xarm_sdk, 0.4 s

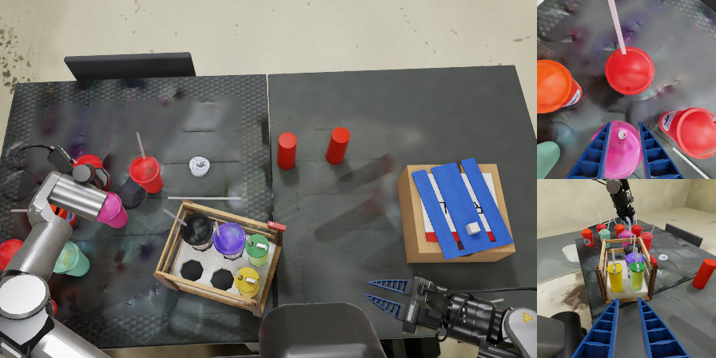R 218 -189 316, 37 87 -34, 92 -39 -1, 23. L 533 486 178, 45 25 -86, 63 -77 11, 31. Camera 67 30 1308, 38 -1 -92, -3 -100 -1
right.set_servo_cartesian([218.1, -188.5, 316.5, -179.0, -70.0, 66.0])
right.set_gripper_position(194)
left.set_servo_cartesian([533.2, 485.5, 178.2, 172.9, -29.9, 43.2])
left.set_gripper_position(261)

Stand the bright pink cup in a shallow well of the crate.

right.set_servo_cartesian([218.1, -188.5, 316.5, -178.9, -70.1, 65.8])
right.set_gripper_position(201)
left.set_servo_cartesian([532.3, 486.1, 178.2, 172.9, -29.9, 43.6])
left.set_gripper_position(0)
